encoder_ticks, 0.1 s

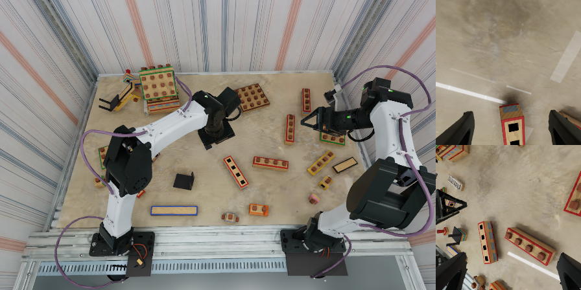R joints -20 88 79 -74 -46 -20, 313 -297 212, 34 64 -69, 16 -76 -63, 71. L joints -45 120 105 -64 -1 -69, 325 -8 103, 16 -11 -98, 41 -90 17, 60. Camera -113 -6 845, 49 0 -87, -2 -100 -1
1817,3054,2952,1210,1528,1821,71,1537,3411,3240,1324,2035,1260,60

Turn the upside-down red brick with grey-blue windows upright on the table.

1815,3043,2953,1183,1513,1813,70,1508,3457,3298,1229,2053,1198,59
